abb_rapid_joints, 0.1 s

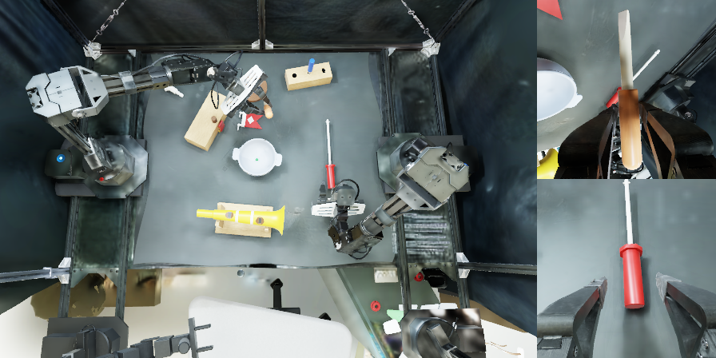R joints 45 26 29 -39 88 158, -63 -217 49, 89 1 -47, 1 -100 -1, 46. L joints 25 9 14 -33 39 -79, 135 -12 165, -9 -62 -78, 59 -67 46, 19. Camera -266 -8 1058, 21 -1 -98, -1 -100 1
T_ROB_R: MoveAbsJ [45.0,25.9,28.9,-38.8,88.5,157.7], vmax, fine, tool0;
T_ROB_R: g_MoveTo 45.6;
T_ROB_L: MoveAbsJ [25.3,8.9,13.5,-33.0,38.7,-79.1], vmax, fine, tool0;
T_ROB_L: g_MoveTo 19.2;

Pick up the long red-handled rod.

T_ROB_R: MoveAbsJ [45.3,26.4,29.3,-38.6,89.0,157.7], vmax, fine, tool0;
T_ROB_R: g_MoveTo 45.5;
T_ROB_L: MoveAbsJ [27.8,12.2,9.6,-38.5,39.2,-81.0], vmax, fine, tool0;
T_ROB_L: g_MoveTo 0.0;
